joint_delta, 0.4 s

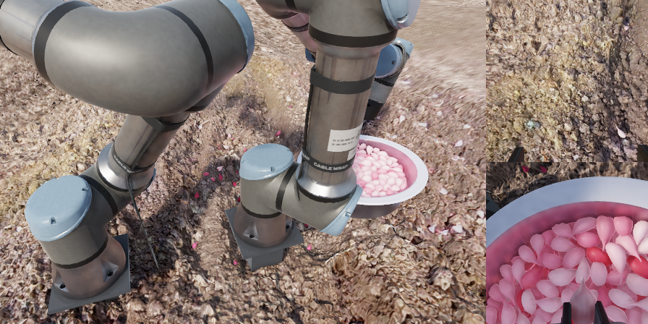R joints -142 -85 -128 -75 99 -100, 113 -507 215, -7 33 -94, 71 -65 -28, 21. L joints -45 -53 -111 -86 70 41, 372 265 532, 47 -1 -88, 0 -100 1, 88. Camera -505 9 753, 75 -25 -61, -31 -95 0

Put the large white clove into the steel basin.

R389443502506487400515
